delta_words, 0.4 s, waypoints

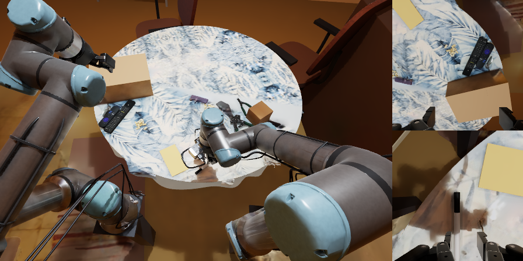R 68 896 428, 0 100 0, -65 0 76, 39. L -317 527 580, 3 88 47, -100 1 6, 87. Camera 952, 2 84 54, 100 -3 0

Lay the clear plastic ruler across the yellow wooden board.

R right 1 down 3 away 58 ccw 27 close 1
